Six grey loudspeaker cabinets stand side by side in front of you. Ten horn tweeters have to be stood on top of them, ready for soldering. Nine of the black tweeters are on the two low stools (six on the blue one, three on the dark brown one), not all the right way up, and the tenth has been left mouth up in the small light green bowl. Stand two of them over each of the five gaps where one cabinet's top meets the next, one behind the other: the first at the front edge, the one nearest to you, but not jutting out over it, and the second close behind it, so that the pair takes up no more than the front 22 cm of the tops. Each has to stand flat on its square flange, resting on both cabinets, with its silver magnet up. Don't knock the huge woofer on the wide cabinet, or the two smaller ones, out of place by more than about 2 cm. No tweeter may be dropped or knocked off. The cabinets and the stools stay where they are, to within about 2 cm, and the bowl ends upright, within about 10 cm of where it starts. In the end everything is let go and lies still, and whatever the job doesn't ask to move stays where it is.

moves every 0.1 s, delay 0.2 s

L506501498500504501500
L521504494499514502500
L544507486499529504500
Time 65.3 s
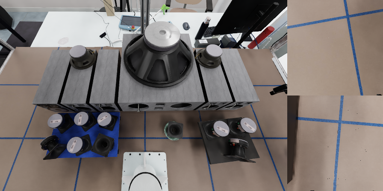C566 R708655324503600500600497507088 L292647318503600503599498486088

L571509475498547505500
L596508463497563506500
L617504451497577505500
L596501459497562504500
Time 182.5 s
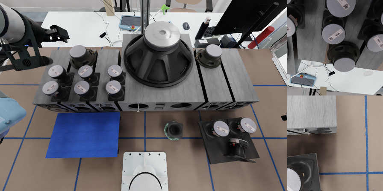C566 R671625279501600500600499496088 L420577344484580558404501473087

R495495495
R497498497
R499499498
hold
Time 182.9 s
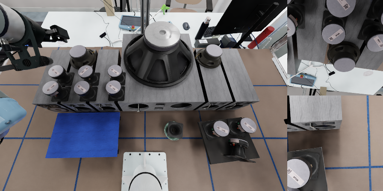C566 R667622275500600500600500495088 L420577344484580558404501473087

hold
hold
hold
hold
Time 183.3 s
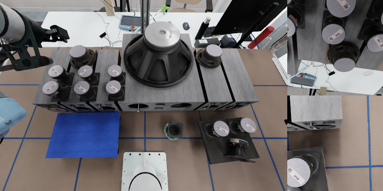C566 R667622275500600499600500495088 L420577344484580558404501473087

R497503502500495500500
R490510505500482498500
R478522508499465497500
R463534510499446496500
R448545509499430497500
R435551505499421499500
R428552499499419502500
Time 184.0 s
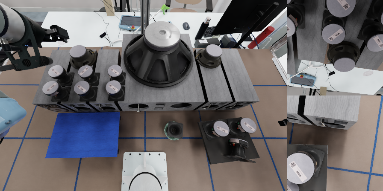C566 R662626276502600499598498520088 L420577344484580558404501473087

R430547493499426504500
R443537491499442504500
R460525492500461503500
R476515495500477502500
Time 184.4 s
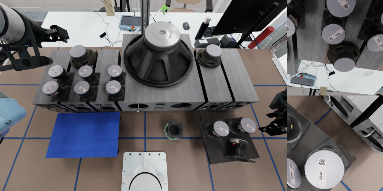C566 R645639277502600500561499580088 L420577344484580558404501473087

R488509497500488501500
R495505499500495500500
R498503500
hold
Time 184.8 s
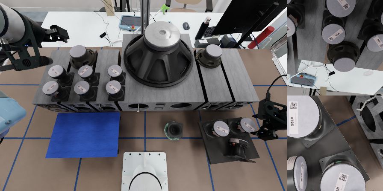C566 R639642275500600500545500589088 L420577344484580558404501473087

hold
hold
hold
hold
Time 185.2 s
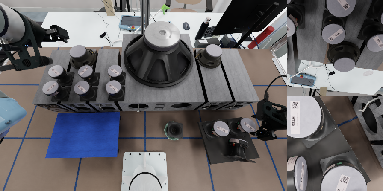C566 R639643275500600500544500590088 L420577344484580558404501473087

hold
R500503501500498500500
R499506502500496500500
R498508502500496501500
R498509502500496501500
R498510501
R499511501
R499511501
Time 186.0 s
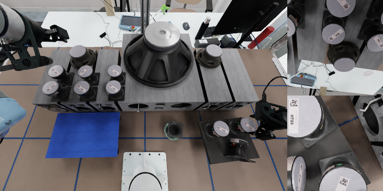C566 R639645276500600500541500591088 L420577344484580558404501473087

R499511500
R499511500
R499511500
R499510500
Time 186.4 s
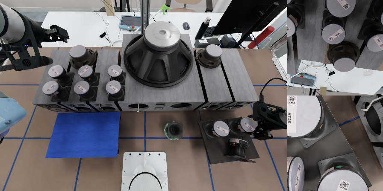C566 R638647276500600500540500591088 L420577344484580558404501473087

R499510500
R499509500
R499508500
R500506500
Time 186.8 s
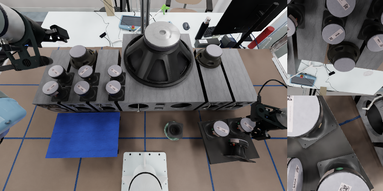C566 R638650276500600500540500591088 L420577344484580558404501473087

R500504500
R500502500500500500460
R499501500500500500460
R499500500500500500460
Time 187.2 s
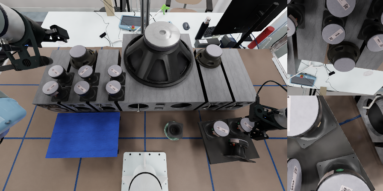C566 R639652276500600500540500591088 L420577344484580558404501473087

hold
R499500500500500500460
R500500500500500500460
R500500500500500500460
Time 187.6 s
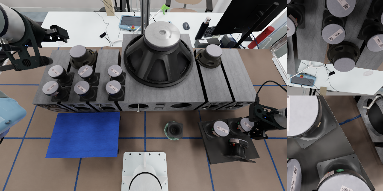C566 R638652276500600500540500591082 L420577344484580558404501473087

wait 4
R495487505
R490475510
R482463518
R475453524
R470449529500491500490
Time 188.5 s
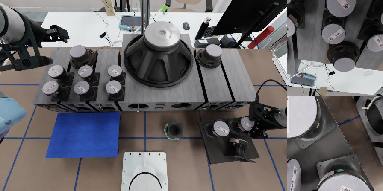C566 R638650277500600500541500591082 L420577344484580558404501473087

R466447533500483500490
R462446537500483500490
R460446539500485501490
R457445542500490501490
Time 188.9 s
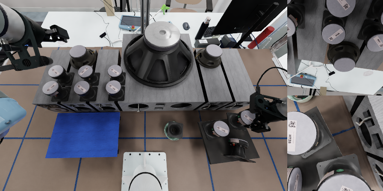C566 R630637285501600499533500594082 L420577344484580558404501473087

R456445544500494501490
R466457534501497501490
R476470523
R486481512
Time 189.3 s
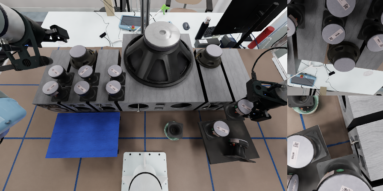C566 R622627294500600499526501597082 L420577344484580558404501473087

R493490505
R496494502
R498496501
R499498500
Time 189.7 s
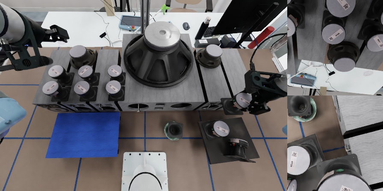C566 R617621299500600500525500597082 L420577344484580558404501473087

hold
hold
hold
hold
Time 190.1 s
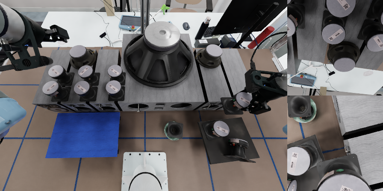C566 R617620299500600500525500597082 L420577344484580558404501473087

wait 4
R494504508
R480513526
R459523550
R439529569
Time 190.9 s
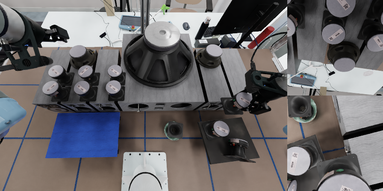C566 R616621300500600500525500597082 L420577344484580558404501473087

R427530576
R432524567
R449516548
R468510529
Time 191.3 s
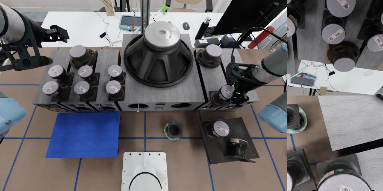C566 R602628316500600500525500597082 L420577344484580558404501473087

R483505515
R492503507
R496501504
R498501502
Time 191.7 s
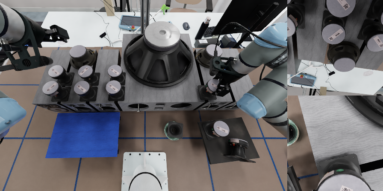C566 R595630322500600500525500597082 L420577344484580558404501473087

hold
hold
hold
hold
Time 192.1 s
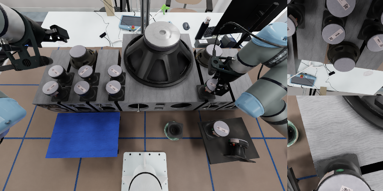C566 R594631323500600500525500597082 L420577344484580558404501473087

hold
R501501500
R501502500
R501504500
R500506500
R500507500
R500507500
R500506500
R500505500
R500503500500500500514
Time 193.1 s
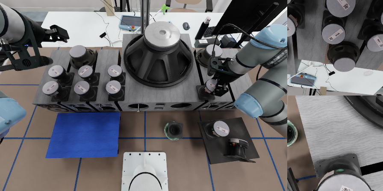C566 R594632323500600500525500597082 L420577344484580558404501473087

R500502500500500500506
R500501500500500500506
R500501500500500500506
R500501500500500500506
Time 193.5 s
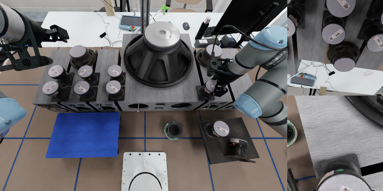C566 R594633323500600500525500597082 L420577344484580558404501473087

R500501500
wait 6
R500477500
R500455500
R501444492500508500500
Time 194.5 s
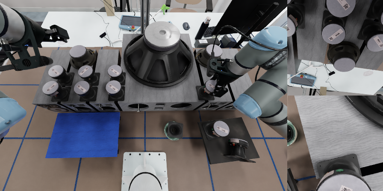C566 R594633323500600500525500597088 L420577344484580558404501473087

R502440483500516500500
R505444470500524500500
R507447459500529500500
R506461465500523500500
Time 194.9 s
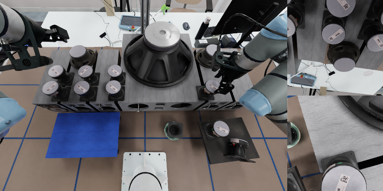C566 R595620321500600500533500594088 L420577344484580558404501473087

R504473474500516500500
R502485485500509501500
R501492492500505501500
R500495497
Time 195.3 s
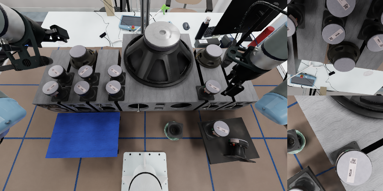C566 R596612313501600500549500587088 L420577344484580558404501473087

R500497498
hold
hold
hold
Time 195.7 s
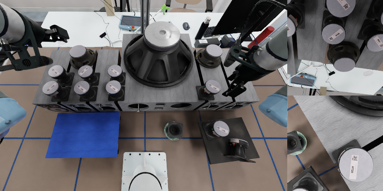C566 R596610312500600500552500586088 L420577344484580558404501473087

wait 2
R501505498
R502517491500500499500
R504534480500500498500
R506551465
R509564450500501497500
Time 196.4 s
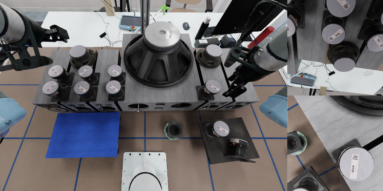C566 R596612311500600500552500586088 L420577344484580558404501473087

R511570436
R512569426500502498500
R513562420501503500500
R513551420501503501500
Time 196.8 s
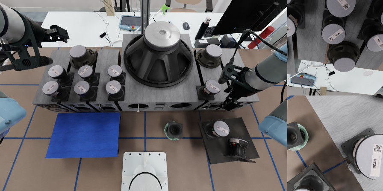C566 R599628298502600499552499585088 L420577344484580558404501473087

R512538426501504502500
R510526437500503503500
R507516452500503502500
R504509469
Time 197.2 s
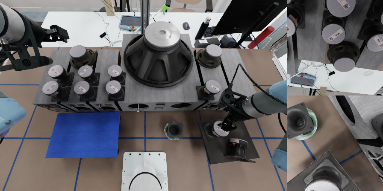C566 R601640282502600500555499584088 L420577344484580558404501473087

R502504482
R501502491
R500501496
R500500498
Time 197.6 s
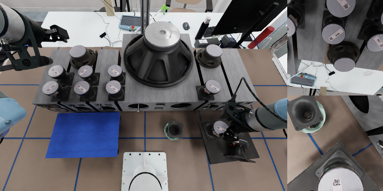C566 R602642273501600500556500583088 L420577344484580558404501473087

hold
hold
hold
hold
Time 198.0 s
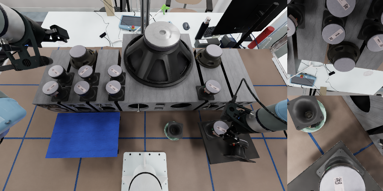C566 R603643272500600500556500583088 L420577344484580558404501473087

hold
R499504500
R499508501
R499510501
R500512501
R500513501
R500513500
R501513500
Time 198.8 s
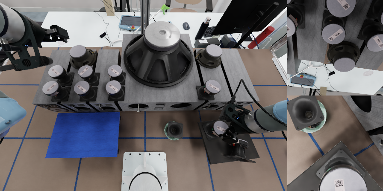C566 R602645272500600500556500583088 L420577344484580558404501473087

R501513500
R501512500
R501512500
R501511500
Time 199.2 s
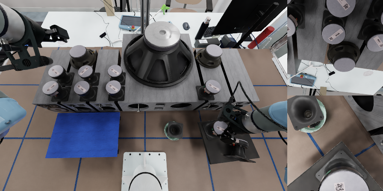C566 R602647272500600500556500583088 L420577344484580558404501473087

R501511500
R501510501
R501510501
R501508501
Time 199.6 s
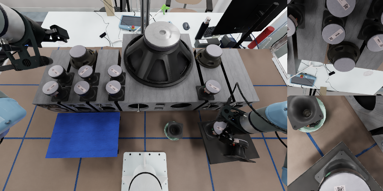C566 R602649272500600500556500583088 L420577344484580558404501473087

R501506500
R501504500500500500460
R501503500500500500460
R501502500500500500460
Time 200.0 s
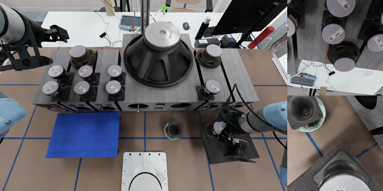C566 R602651272500600500556500583088 L420577344484580558404501473087

R501502500
R501502500500500500460
R501501500500500500460
R501501500500500500460
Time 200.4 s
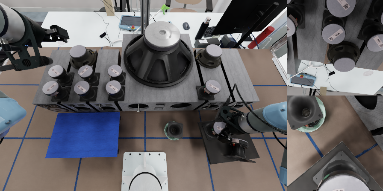C566 R602651272500600500556500583081 L420577344484580558404501473087

hold
hold
hold
hold
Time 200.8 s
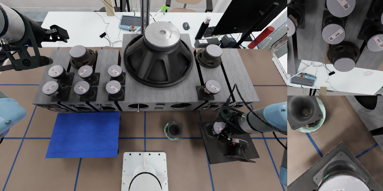C566 R602651272500600500556500583082 L420577344484580558404501473087

R501484505
R501467511
R501451519
R498437525
R499432531500508500490
R499429534500516501490
R499428538500518501490
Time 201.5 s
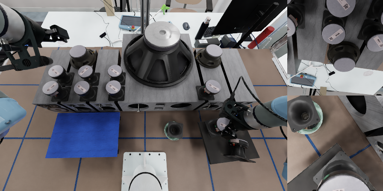C566 R603642276501600500557500582082 L420577344484580558404501473087

R499427541500517501490
R499427544500512501490
R499426546500507501490
R499426548500504501490
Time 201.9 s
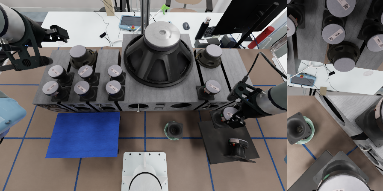C566 R603623287501600500568500573082 L420577344484580558404501473087

R499426550
R499427553
R499427554
R499443542
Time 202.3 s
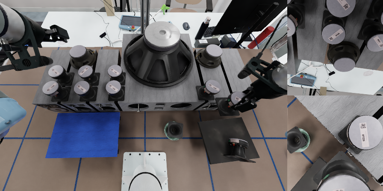C566 R603606298500600499570500571082 L420577344484580558404501473087

R499443543
R499442545
R499437551
R499432556
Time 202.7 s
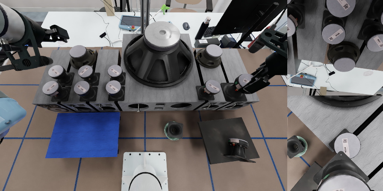C566 R603592310500600499570500571082 L420577344484580558404501473087

R499429560
R499445546
R499444547
R499460533
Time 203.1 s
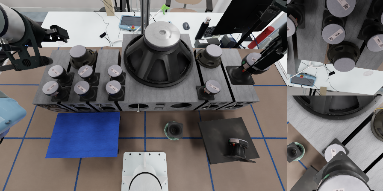C566 R603577323500600499570500571082 L420577344484580558404501473087

R499471523
R500482513
R500490507
R500494503
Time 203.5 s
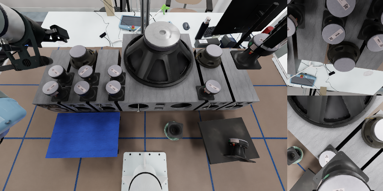C566 R603569330500600499570501571082 L420577344484580558404501473087

R500496502
R499497501
hold
hold
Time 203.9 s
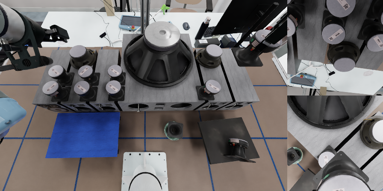C566 R603567332500600499570501571082 L420577344484580558404501473087

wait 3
R500505502
R498514508
R495530517500499499490
R491549527
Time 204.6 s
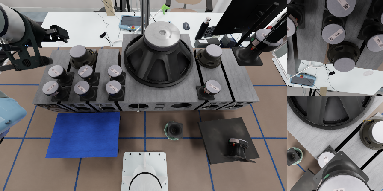C566 R603567332500600500570500571082 L420577344484580558404501473087

R488569535
R485587539500500498490
R484602538
R483613534
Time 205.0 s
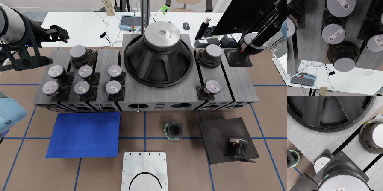C566 R600579339500600500570500571082 L420577344484580558404501473087

R484618527
R485617519500500501490
R487609511
R490594504
